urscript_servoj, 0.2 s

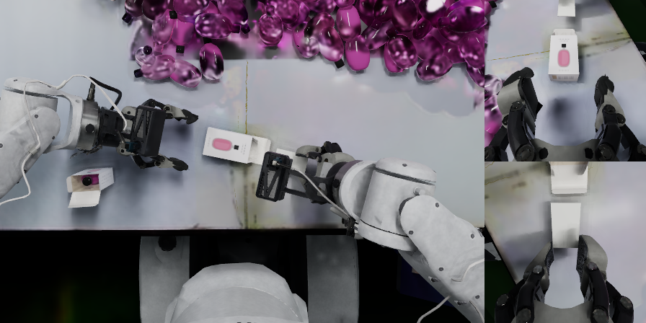R joints -89 -52 58 -127 -60 -31 78, 225 -102 43, 8 36 -93, 98 -21 0, 30. L joints 52 -41 -19 -83 85 -49 34, 269 96 53, -18 -90 -40, -98 19 1, 71. Camera 328 -5 863, -12 1 -99, -1 -100 -1
servoj([-1.5569, -0.9023, 1.0037, -2.2144, -1.0466, -0.5410, 1.3621]) # right
rq_move(190) # right
servoj([0.9060, -0.7082, -0.3295, -1.4474, 1.4897, -0.8484, 0.5890]) # left
rq_move(104) # left

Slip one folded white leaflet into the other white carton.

servoj([-1.5173, -0.8567, 0.9560, -2.2144, -1.0298, -0.4952, 1.3321]) # right
rq_move(196) # right
servoj([0.8692, -0.7442, -0.2939, -1.3899, 1.5441, -0.8561, 0.6440]) # left
rq_move(107) # left
